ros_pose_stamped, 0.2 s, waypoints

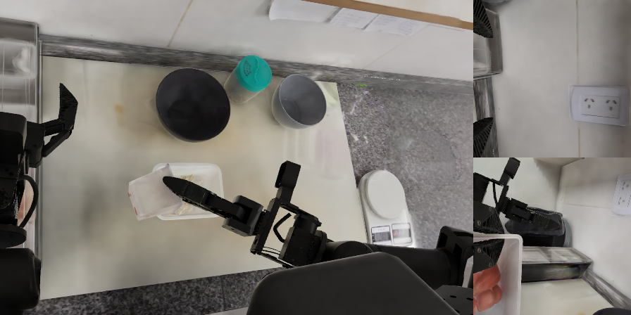R 294 11 219, 50 84 -20, 6 -26 -96, 4. L 491 223 208, 96 -14 -24, -14 -99 1, 95. Camera 153 204 894, 24 -43 -87, -12 -90 41
right_pose: {position: {x: 0.2938, y: 0.0106, z: 0.2190}, orientation: {x: -0.763, y: 0.135, z: -0.221, w: 0.592}}
right_gripper: {position: 0.0042}
left_pose: {position: {x: 0.4913, y: 0.2231, z: 0.2081}, orientation: {x: 0.785, y: -0.052, z: 0.615, w: 0.049}}
left_gripper: {position: 0.0946}

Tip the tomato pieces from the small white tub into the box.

right_pose: {position: {x: 0.3019, y: -0.0173, z: 0.2119}, orientation: {x: -0.717, y: 0.165, z: -0.197, w: 0.649}}
right_gripper: {position: 0.0000}
